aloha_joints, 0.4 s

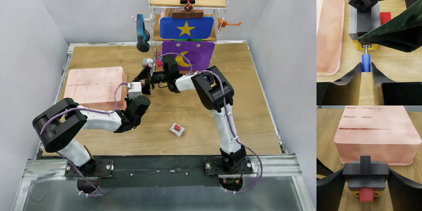R joints 32 131 77 41 -61 -12, 383 100 96, -5 99 -11, 100 5 0, 72. L joints -53 92 34 21 -47 -30, 306 98 62, 91 3 -42, 4 -100 0, 16. Camera -167 -19 861, 49 2 -87, -1 -100 -2
[-0.922, 1.614, 0.587, 0.369, -0.828, -0.518, 0.19, 0.552, 2.280, 1.343, 0.711, -1.059, -0.208, 0.88]

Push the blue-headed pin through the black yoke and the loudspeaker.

[-0.914, 1.621, 0.594, 0.381, -0.833, -0.513, 0.00, 0.552, 2.280, 1.343, 0.711, -1.059, -0.208, 0.37]
